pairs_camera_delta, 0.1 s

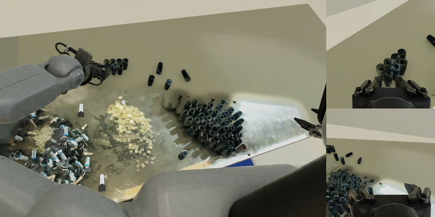R 463 20 819, -50 -41 76, 86 -35 37, 86. L -221 -156 974, 19 -23 95, 85 52 -5, 29. Camera 869, 20 -45 -87

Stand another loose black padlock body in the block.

R: position x=-56 y=+19 z=-1 rotation rx=-0.3 ry=-3.9 rz=-9.2 grip=-25 | L: position x=-12 y=+7 z=-31 rotation rx=-0.1 ry=+0.1 rz=+0.1 grip=+8
